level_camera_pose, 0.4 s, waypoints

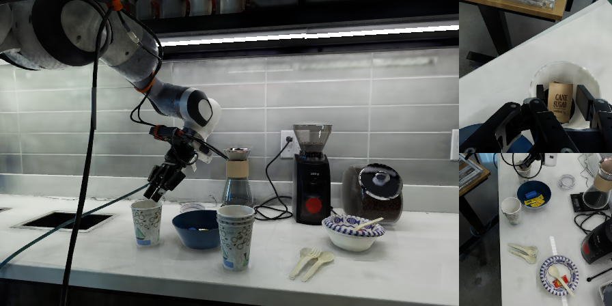R -217 187 725, -47 75 -47, -72 -2 70, 40. Camera 325, 0 9 100, 100 1 0
R446547431453575453428498570040

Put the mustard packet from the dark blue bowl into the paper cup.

R456545434476586456411498545033
